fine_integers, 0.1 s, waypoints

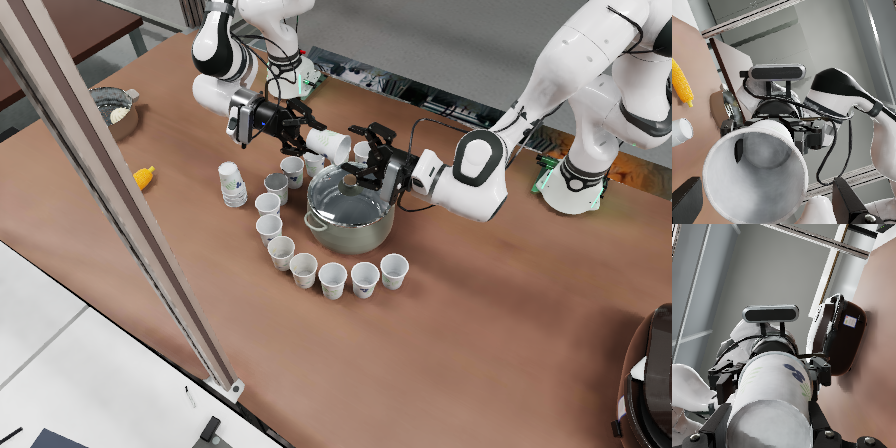R 493 -37 371, -1 100 0, 34 0 -94, 56. L 484 29 375, 2 -100 -1, -34 -1 94, 89. Camera 1142 422 1090, -51 -33 -80, -53 85 -1
49278,-3689,37102,-15565,-2754,-2652,5582,48381,2930,37541,15639,-2568,2926,8922

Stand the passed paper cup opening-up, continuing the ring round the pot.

49224,-3648,37145,-15554,-2781,-2639,1592,49410,1809,37063,15565,-2597,2818,8960
